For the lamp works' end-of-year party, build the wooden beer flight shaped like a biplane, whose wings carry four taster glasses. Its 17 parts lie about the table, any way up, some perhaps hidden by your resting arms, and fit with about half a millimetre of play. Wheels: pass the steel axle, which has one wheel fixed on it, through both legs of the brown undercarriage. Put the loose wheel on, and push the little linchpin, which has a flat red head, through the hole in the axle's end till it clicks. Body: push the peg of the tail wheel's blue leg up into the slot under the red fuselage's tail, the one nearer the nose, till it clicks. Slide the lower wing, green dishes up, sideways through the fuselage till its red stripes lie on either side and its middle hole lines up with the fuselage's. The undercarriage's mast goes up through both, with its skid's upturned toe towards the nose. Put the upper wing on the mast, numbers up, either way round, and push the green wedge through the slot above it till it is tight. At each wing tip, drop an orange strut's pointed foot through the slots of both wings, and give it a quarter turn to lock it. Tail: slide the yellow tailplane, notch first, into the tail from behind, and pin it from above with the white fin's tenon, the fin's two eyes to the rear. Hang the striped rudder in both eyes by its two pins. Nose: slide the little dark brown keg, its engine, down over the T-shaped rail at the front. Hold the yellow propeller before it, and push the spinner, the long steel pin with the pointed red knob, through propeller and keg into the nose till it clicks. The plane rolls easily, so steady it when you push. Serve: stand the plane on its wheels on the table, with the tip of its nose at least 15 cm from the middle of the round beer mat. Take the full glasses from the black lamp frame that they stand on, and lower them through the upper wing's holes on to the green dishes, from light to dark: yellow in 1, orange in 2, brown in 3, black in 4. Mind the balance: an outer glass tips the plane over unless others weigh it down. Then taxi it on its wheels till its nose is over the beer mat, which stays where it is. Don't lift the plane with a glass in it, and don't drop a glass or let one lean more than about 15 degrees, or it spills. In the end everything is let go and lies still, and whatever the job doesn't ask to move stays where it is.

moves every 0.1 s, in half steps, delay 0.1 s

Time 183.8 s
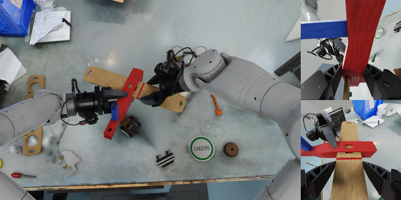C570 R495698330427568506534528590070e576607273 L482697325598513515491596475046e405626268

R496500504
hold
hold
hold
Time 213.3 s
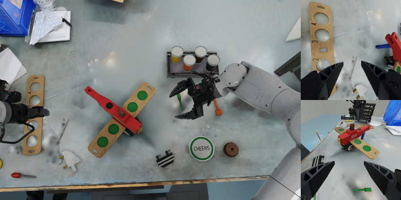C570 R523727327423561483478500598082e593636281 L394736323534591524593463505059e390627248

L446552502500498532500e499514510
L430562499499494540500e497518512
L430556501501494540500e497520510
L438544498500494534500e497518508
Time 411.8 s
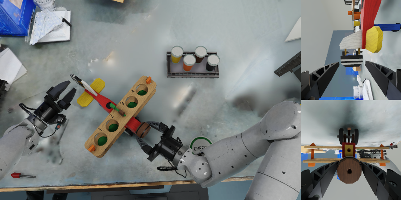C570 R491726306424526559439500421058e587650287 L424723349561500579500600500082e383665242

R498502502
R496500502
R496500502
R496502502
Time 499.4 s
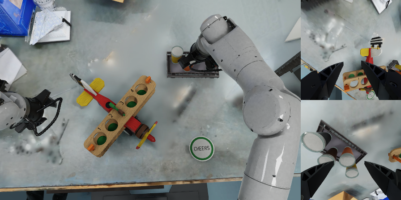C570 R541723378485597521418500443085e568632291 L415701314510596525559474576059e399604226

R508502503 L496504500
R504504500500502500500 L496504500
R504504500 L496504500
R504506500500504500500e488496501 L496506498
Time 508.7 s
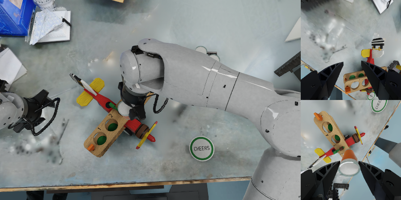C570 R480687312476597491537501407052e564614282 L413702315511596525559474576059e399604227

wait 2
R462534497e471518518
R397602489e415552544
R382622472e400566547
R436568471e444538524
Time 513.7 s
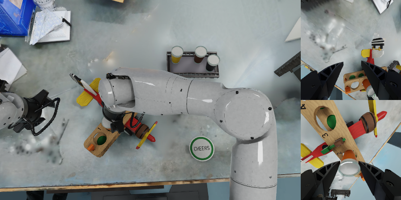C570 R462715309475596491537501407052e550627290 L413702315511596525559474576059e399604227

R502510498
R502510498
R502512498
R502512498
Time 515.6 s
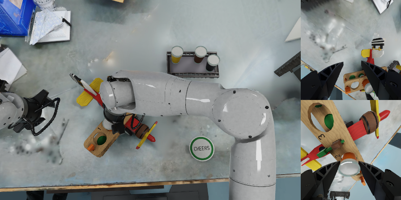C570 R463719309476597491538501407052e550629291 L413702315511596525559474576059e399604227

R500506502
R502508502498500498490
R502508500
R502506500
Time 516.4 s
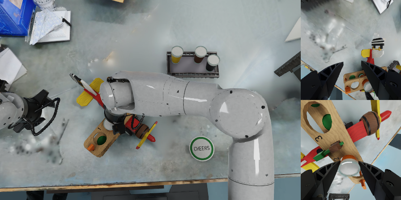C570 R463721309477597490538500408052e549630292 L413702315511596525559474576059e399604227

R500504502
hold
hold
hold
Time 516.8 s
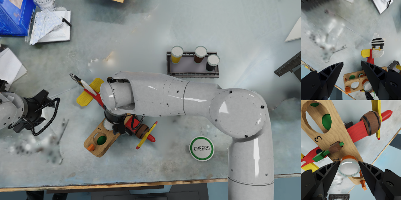C570 R463722309477597490538500408052e549630292 L413702315511596525559474576059e399604227

hold
R500500500502500498514
R500500500500500498513
R500500500500500500510
hold
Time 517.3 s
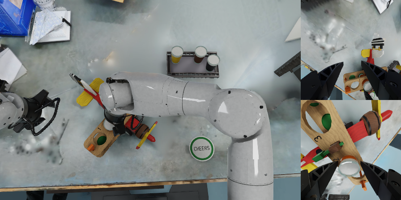C570 R463722309477597490538500408063e548630292 L413702315511596525559474576059e399604227

hold
hold
R504490500
R506480500
R506472502
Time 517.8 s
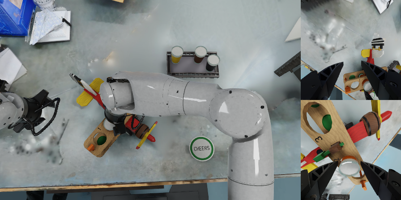C570 R464721309477597490538500407063e549629291 L413702315511596525559474576059e399604227

R504472502
R504472502
R504474500
R500484500
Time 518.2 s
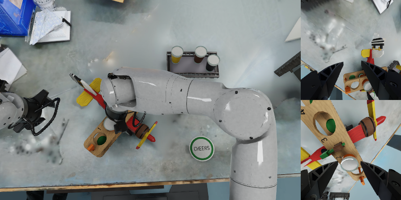C570 R465716310477597491538500408063e550627290 L413702315511596525559474576059e399604227

R500492498
R500496498
hold
hold
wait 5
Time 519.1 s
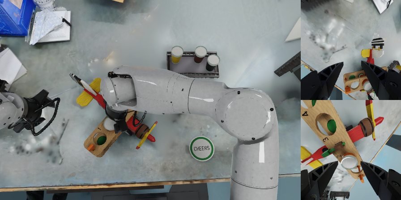C570 R465715310477597490538500408063e551626290 L413702315511596525559474576059e399604227

R498500502500502500500e498500500
R493500512500506504500e502500500
R488498525499514510500e506502500
R489498541499522514500e512504503
R490498555501528518500e516506503
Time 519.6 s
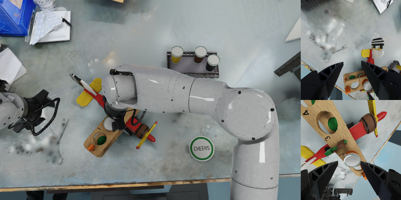C570 R462714314470595492529501404063e552626290 L413702315511596525559474576059e399604227

R491498570501534520500e518508503
R496496584500540522500e520510503
R505494603500548524500e524510504
R520494618502556522500e526512504
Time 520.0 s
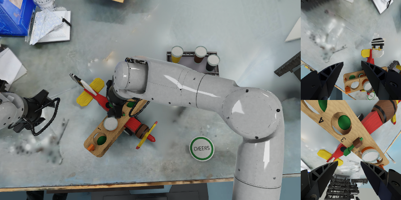C570 R460711330453588503500504400063e556627291 L413702315511596525559474576059e399604227

R537496631503562520500e526512502
R557498634503564520500e528512502
R582502642503570516500e530512502
R609510640501574512500e530512500
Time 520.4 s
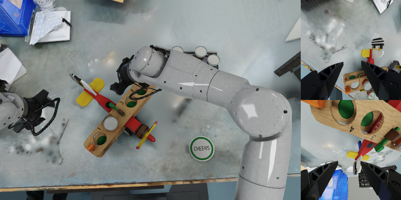C570 R470710358448580529454502411063e562629291 L413702315511596525559474576059e399604227

R627514631501574510500e530512500
R648522617498574506500e530514500
R664528600496574504500e528514498
R669532578494574500500e528512498
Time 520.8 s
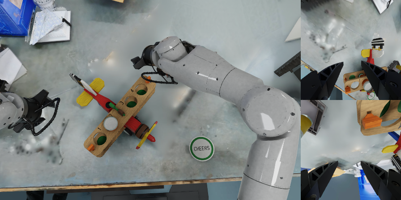C570 R498712382466578552414497448063e568632291 L413702315511596525559474576059e399604227

R673538556492570497500e526512498
R664538533490564497500e524512498
R657538515488560495500e522512498
R638534502488552495500e518510497
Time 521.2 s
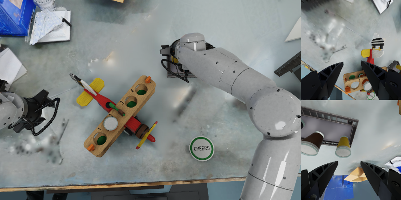C570 R532719389494583556400496495063e572634290 L413702315511596525559474576059e399604227

R617532492488544495500e516508497
R597526489490536495500e512508499
R569520487492526495500e510506499
R543514491496514498500e506504498
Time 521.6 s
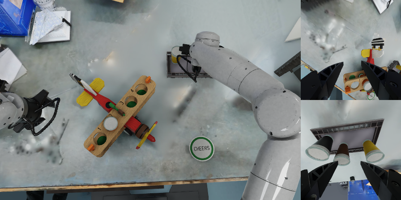C570 R551724387510586549402499521063e575635290 L413702315511596525559474576059e399604227

R518508497498506498500e502502500
R510504499
hold
hold
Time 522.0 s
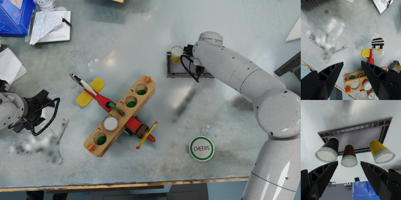C570 R553725387512587549403500523063e576635290 L413702315511596525559474576059e399604227

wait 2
R500512506500498500500
R499518510502496500500
R501520510
R503518510
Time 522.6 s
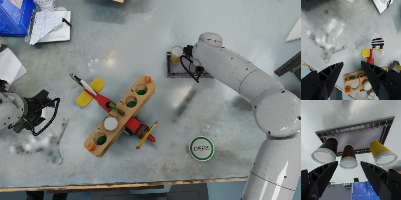C570 R553727388511586549402500521063e575637290 L413702315511596525559474576059e399604227

R505518510
R505518510
R506512506
R504508504
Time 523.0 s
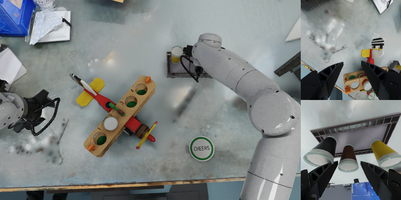C570 R553730390511586549402500522063e574640291 L413702315511596525559474576059e399604227

R502506502
R502506502
R502504502
hold
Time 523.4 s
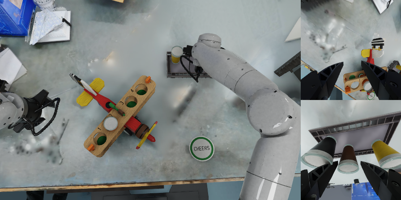C570 R553731390511586549402500522063e573640292 L413702315511596525559474576059e399604227

R502502500500500500460
R502502500500500500460
R502502500500500498460
R502502500500500498460
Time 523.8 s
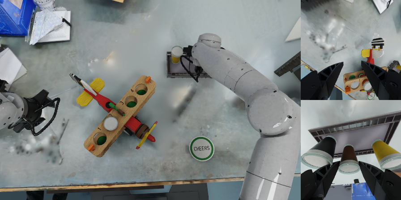C570 R553731391511586549402500522052e573640292 L413702315511596525559474576059e399604227

R502502500500500500460
R502490500
R502480500
R502470500
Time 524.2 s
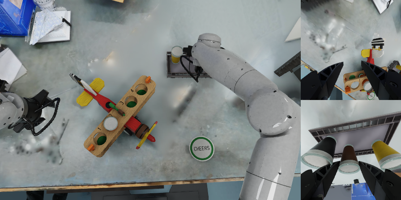C570 R553730390511587549402500521052e573640291 L413702315511596525559474576059e399604227

R502466502
R500466502
R500466504
R500466504
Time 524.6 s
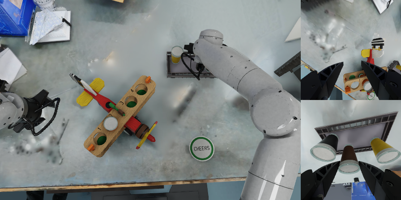C570 R554725390511587549402500521052e574637290 L413702315511596525559474576059e399604227

R500466502
R498466502
R498466504
R500478504
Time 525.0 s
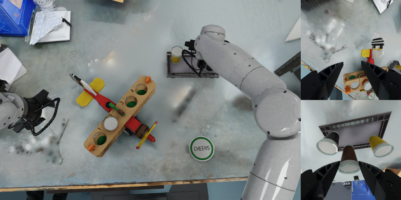C570 R554719390511587549402500521052e575634290 L413702315511596525559474576059e399604227

R500488502
R500494502
R500494502
R500494502
R500494502
R500492504
R500492504
R500494502
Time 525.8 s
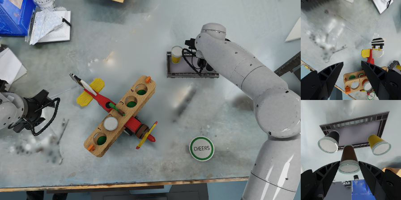C570 R554718390511586549402500521052e575633289 L413702315511596525559474576059e399604227

R500494502
R500496502
R500496502
R500496502
R500496502
R500496502
R500496502
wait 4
R478478492498496502490e502488494
R424422467495482508490e511460481
R366352435495464510490e523430461
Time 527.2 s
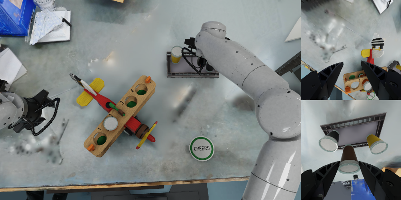C570 R548712387507588548401499517052e576629287 L413702315511596525559474576059e399604227

R344306411499454508490e526418450
R362310402506452502490e526428448
R413370426508466499490e519454461
R464448465504484498490e509482483
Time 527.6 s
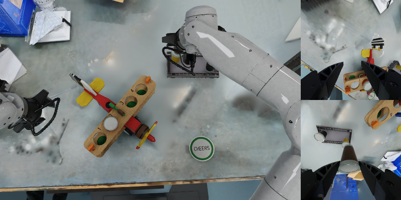C570 R522676370491586549401497487052e580618279 L413702315511596525559474576059e399604227

R495496492
R502506498
R500506496
R498506496
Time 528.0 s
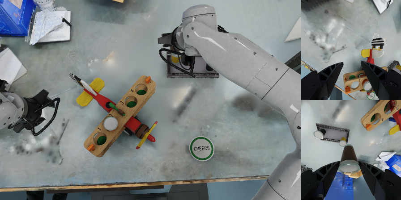C570 R521675370490586549401497486052e581616278 L413702315511596525559474576059e399604227

R500506498
R500506498
R500506498
R500506498
R500506498
R500506498
hold
R479516490498498500490e492502505
R423548461500490498490e475504514
R360586414500480496490e454506525
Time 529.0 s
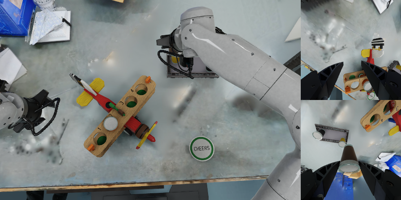C570 R516679367490586550401497484052e578616279 L413702315511596525559474576059e399604227

R327610368498470496490e440510530
R338614342496468498490e438512530
R374598347494472500490e444512524
R425564393496482500490e463510515
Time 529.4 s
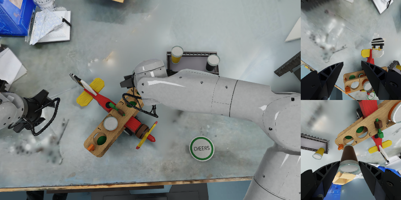C570 R484701339481587546406497466052e569618284 L413702315511596525559474576059e399604227

R469526452498492498490e483504507
R493504489
hold
hold
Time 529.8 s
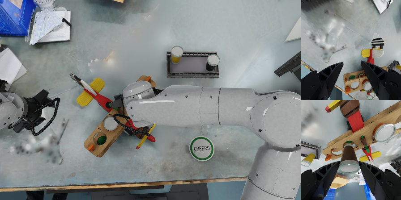C570 R481704333480587544407498463052e565619285 L413702315511596525559474576059e399604227

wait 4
R498506500
R498510500
R498514502
R498514504
R500514502
